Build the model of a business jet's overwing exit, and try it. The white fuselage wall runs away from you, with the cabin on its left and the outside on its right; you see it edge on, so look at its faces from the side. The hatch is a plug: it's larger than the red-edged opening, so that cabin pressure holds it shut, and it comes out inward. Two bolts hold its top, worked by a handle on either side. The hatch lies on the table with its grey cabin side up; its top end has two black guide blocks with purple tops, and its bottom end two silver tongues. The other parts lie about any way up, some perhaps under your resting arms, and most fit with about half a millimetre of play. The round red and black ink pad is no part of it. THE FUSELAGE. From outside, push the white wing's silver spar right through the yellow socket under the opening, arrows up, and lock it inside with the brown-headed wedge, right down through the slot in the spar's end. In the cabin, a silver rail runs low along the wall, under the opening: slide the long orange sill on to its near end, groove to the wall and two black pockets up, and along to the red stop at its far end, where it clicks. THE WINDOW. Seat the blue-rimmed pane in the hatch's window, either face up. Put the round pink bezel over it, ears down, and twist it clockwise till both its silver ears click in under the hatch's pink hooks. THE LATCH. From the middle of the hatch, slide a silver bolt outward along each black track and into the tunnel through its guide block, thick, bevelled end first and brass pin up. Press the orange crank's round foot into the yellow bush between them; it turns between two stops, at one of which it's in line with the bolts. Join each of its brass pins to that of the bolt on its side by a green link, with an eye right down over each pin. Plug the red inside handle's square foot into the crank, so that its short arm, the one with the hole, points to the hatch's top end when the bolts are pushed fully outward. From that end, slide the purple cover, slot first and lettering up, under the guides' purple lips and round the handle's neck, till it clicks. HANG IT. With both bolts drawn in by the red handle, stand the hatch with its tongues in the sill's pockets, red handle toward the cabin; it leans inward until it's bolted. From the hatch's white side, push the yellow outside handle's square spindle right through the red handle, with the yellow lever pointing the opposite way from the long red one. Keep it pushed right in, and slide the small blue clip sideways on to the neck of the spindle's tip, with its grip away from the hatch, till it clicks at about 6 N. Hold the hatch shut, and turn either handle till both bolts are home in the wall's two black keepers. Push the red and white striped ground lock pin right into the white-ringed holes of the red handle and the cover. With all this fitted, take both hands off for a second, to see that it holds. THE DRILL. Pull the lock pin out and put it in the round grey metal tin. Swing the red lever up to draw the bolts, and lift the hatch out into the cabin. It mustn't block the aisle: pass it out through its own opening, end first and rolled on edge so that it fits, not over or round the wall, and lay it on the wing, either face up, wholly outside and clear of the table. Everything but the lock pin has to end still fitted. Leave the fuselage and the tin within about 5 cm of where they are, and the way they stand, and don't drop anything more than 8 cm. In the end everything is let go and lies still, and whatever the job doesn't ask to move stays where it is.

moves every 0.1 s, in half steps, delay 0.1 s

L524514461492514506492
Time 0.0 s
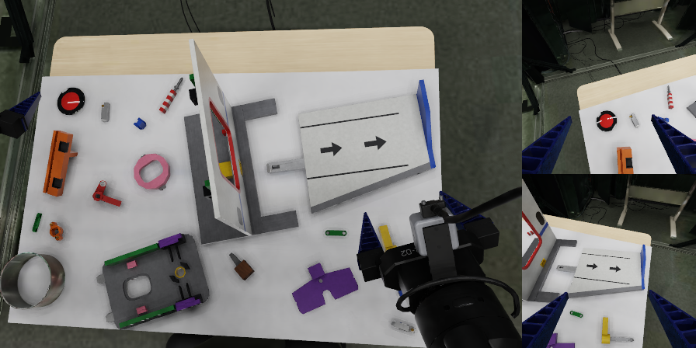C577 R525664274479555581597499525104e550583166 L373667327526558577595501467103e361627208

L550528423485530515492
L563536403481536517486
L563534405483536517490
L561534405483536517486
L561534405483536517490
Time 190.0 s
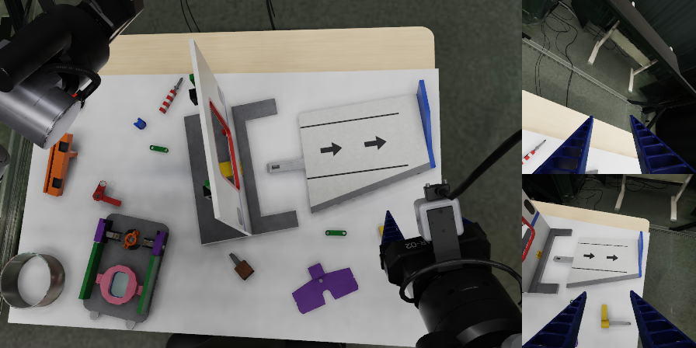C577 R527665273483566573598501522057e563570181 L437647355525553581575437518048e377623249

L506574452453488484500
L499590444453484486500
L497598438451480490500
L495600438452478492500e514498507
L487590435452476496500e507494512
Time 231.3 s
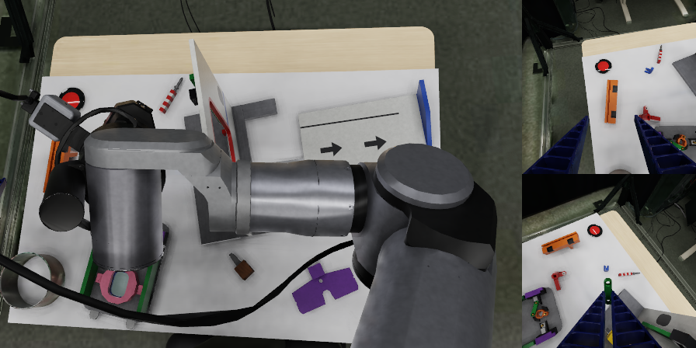C577 R423658303454573550557482580010e517608261 L368665288514571569598501479060e322561223

R503526482494496494492e494512492
R503524480494496494492e494512490
R505526480494496492492
R503526480496496492492
R503526480496496492492
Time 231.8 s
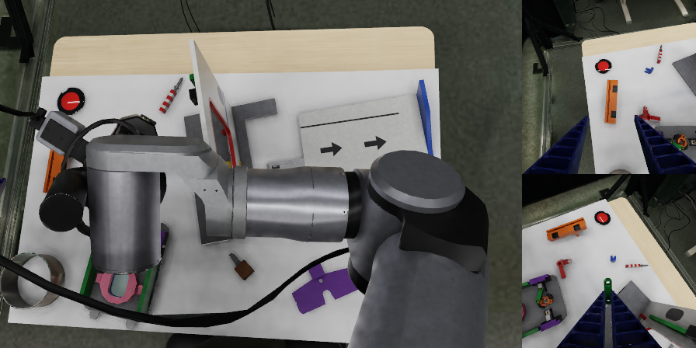C577 R424664298456578544553483583010e515610260 L368665288514571569598501479060e322561223

R503524482494496492492
R505526482494496492492
R505524482496496492492
R505526480496496492492
R503526480494496494492
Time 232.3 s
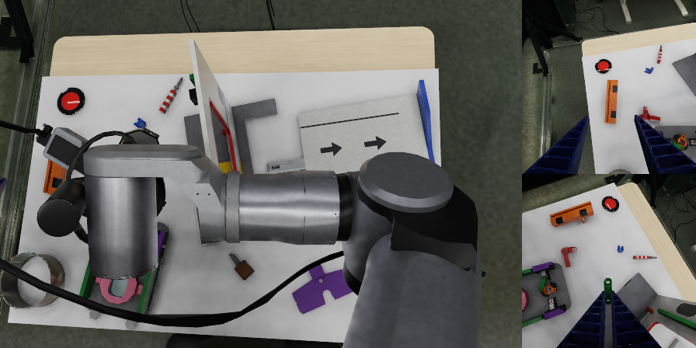C577 R424670293460583540549483585010e514610259 L368665288514571569598501479060e322561223

R505526480494496492492
R505526480494494492492
R505526478494494492492
R505524482496496494492
R505522480496496492492
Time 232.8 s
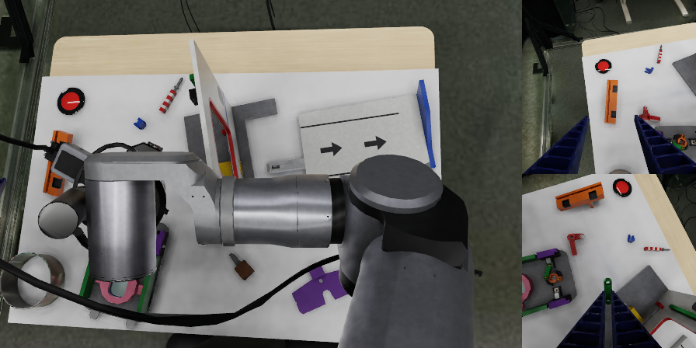C577 R426676288463587534545485588010e512611259 L368665288514571569598501479060e322561223

R509522478494496492492
R511522477494494492492
R513522479496494492492
R513522479496496492492
R511522477494496492492
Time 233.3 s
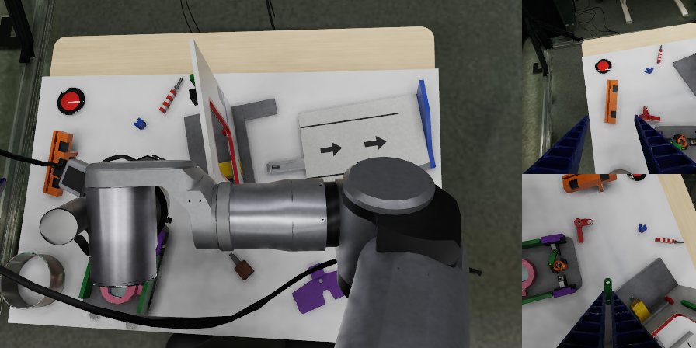C577 R428681283467590529541486590010e511612259 L368665288514571569598501479060e322561223

R511522477494496492492
R511520479494496492492
R513520477494494490492
R515518477495494490492
R515518477496494492492
